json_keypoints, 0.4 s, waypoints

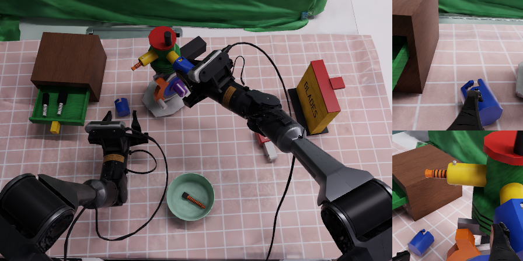R 440 15 211, 63 70 -33, 75 -67 0, 35. L 380 181 80, 96 1 -27, 2 -100 2, 55. Camera 10 -3 912, 37 -1 -93, 1 -100 1
{"right": {"points": [365.0, -68.9, 251.6, 419.9, 33.8, 211.5, 460.8, -2.9, 211.4]}, "left": {"points": [264.4, 179.5, 112.6, 380.6, 143.7, 80.3, 379.1, 218.7, 79.0]}}

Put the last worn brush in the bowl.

{"right": {"points": [365.2, -70.7, 252.4, 433.3, 20.2, 212.4, 448.2, 6.8, 212.4]}, "left": {"points": [285.0, 195.2, 141.3, 385.3, 126.6, 113.6, 405.7, 191.2, 110.3]}}
